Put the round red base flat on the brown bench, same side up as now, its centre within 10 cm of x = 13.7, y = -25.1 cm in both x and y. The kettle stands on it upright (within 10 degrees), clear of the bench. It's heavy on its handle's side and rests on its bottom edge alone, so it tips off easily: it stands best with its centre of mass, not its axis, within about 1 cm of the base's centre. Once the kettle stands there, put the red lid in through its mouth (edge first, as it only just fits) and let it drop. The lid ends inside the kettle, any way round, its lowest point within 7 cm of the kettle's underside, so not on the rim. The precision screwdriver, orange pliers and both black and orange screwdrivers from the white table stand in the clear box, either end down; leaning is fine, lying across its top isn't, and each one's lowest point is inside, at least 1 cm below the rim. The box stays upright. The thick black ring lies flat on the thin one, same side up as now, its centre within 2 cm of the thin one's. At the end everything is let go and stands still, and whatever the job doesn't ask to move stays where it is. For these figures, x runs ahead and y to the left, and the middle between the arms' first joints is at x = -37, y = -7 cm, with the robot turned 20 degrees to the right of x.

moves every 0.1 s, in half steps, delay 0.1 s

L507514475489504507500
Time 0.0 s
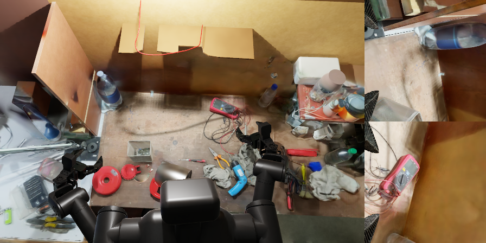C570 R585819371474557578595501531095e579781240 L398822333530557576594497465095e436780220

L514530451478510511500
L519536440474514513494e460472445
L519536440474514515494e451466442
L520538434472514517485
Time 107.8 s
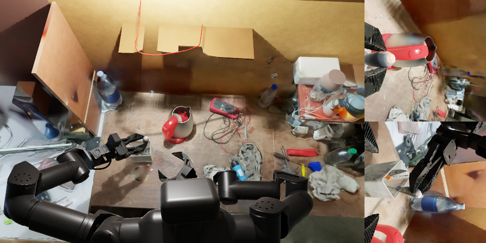C570 R481803318425534557561501579095e613758274 L463806342573551545555496416027e382709267

L500520496
L500516498
L500516498
L500514498
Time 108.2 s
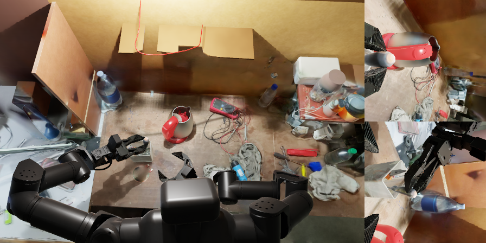C570 R481803318425534557561501579095e613758274 L463810342573551545554496416027e383711270

L500516496
L500510498
L500504498
hold
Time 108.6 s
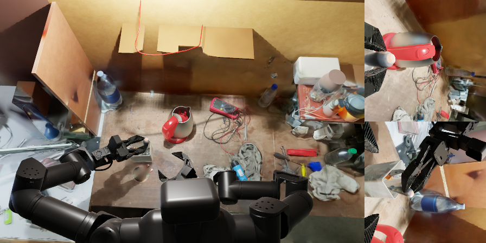C570 R481803318425534557561501579095e613758274 L463812342573551545554496416027e384712271

hold
L502500498500500500516
L502500498500500500516
L502500498500500500514
L500500498500500500507
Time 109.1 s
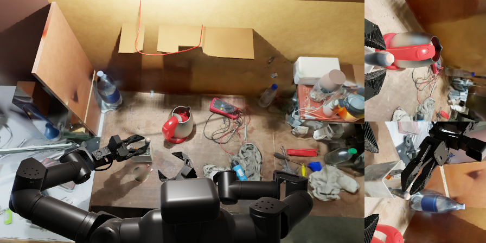C570 R481803318425534557561501579095e613758274 L463812342573551546555496416040e383712270

L493486493
L483474488
L472452482
L464438478
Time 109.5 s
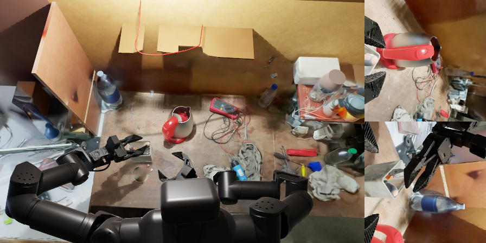C570 R481803318425534557561501579095e613758274 L460808339573551545554496416041e382711265

L479452493
L497474510
L502494502
L502502496
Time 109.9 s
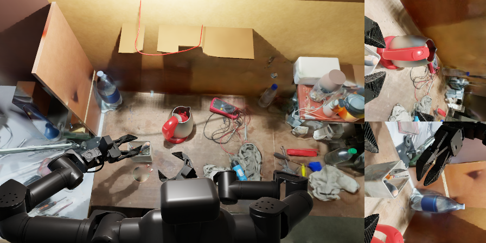C570 R481803318425534557561501579095e613758274 L456801338573551546555497416041e378711253

L502502496
L502502496
L502502496
L502502496
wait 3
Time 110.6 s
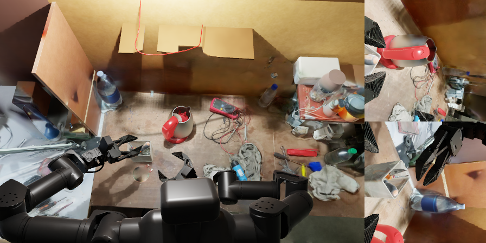C570 R481803318425534557561501579095e613758274 L457802338573551546555496416041e378712251

hold
L475508487496502503500
L451518476493502509500
L438516480495500511500
L443502489497498508500
L437506486495500509500
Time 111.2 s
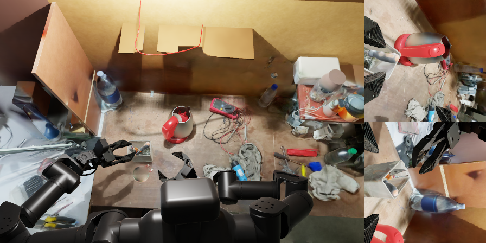C570 R481803318425534557561501579095e613758274 L447806332570559540552495415041e378721237

L439518474491502511500
L435522474492500513500
L435522474492500513500
L437522472491500511500
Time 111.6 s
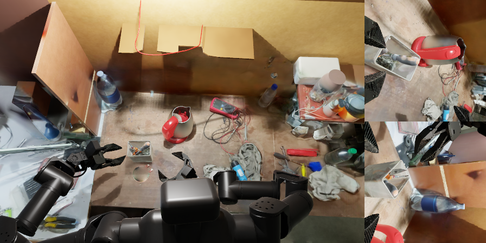C570 R481803318425534557561501579095e613758274 L435809326566567535551495414041e379724229

L437520472490502513500
L435522470490502515500
L435522472492500515500
L437524468490500515500
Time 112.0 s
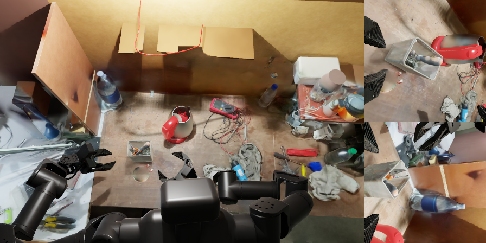C570 R481803318425534557561501579095e613758274 L423814320559575529549495413041e380724225

L440524466490500517500
L440522466492500519496e504504480
L440522464490500519500
L444520465490500519494
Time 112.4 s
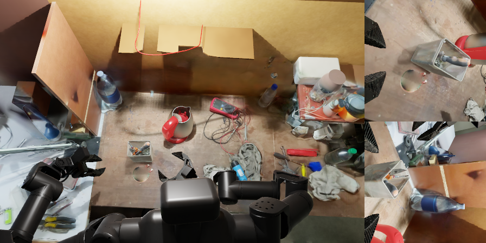C570 R481803318425534557561501579095e613758274 L410819313549584523549495413040e381724222

L444522465489500523495
L446522461489500525493
L449522459489502525495
L449524457489502523494
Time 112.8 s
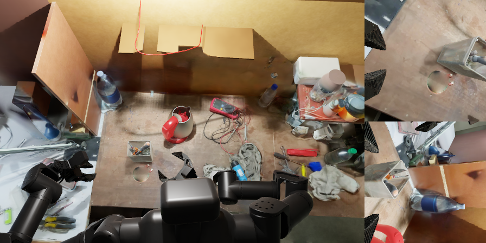C570 R481803318425534557561501579095e613758274 L398823306533593516549498413034e381723220

L449524459489500523500
L447524459489500523495
L448524461489500521500
L446524463489500521500
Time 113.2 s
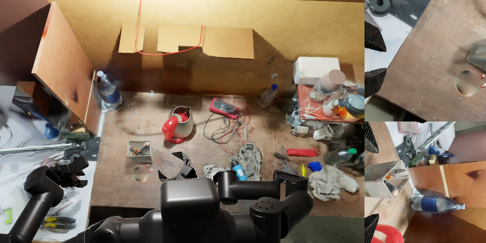C570 R481803318425534557561501579095e613758274 L385829297515599508549500413028e381721219

L444524463489502521500
L444526461490502519500e500502500
L442528461490500517500e500504502
L444526463490500517500
